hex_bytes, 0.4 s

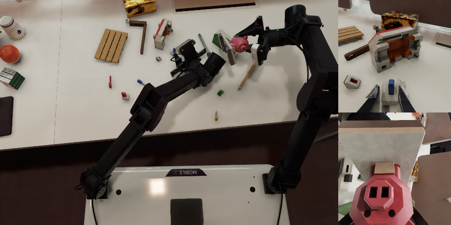R 248 744 526, -87 45 19, -36 -85 39, 48. L 27 864 559, -59 25 77, 79 -1 61, 24. Camera 902, 0 95 33, 100 1 0

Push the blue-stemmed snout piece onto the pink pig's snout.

800800800800800800F107F67F18A37F67FF802B8D
